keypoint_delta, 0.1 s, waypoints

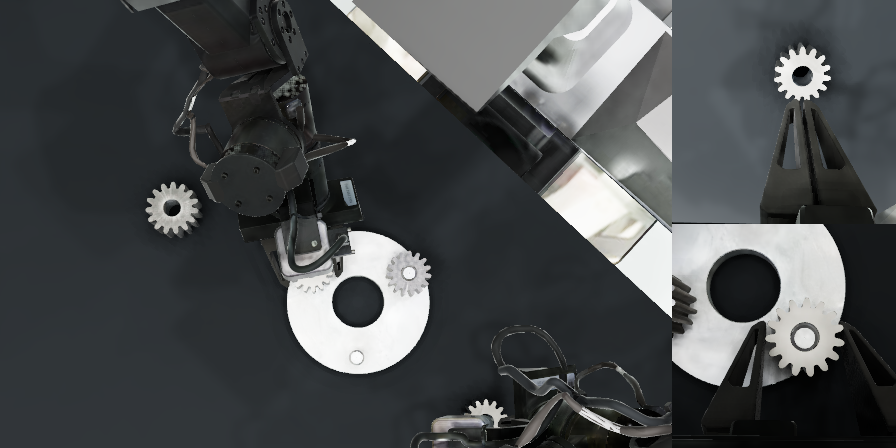R -23 831 82, 13 71 -69, -98 1 -18, 42. L 150 784 -61, -26 97 -1, -3 0 100, 0. Camera 855, 0 99 15, 100 0 0

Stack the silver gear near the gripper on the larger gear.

R499474497459498491542498507 L500500501501500499501500499
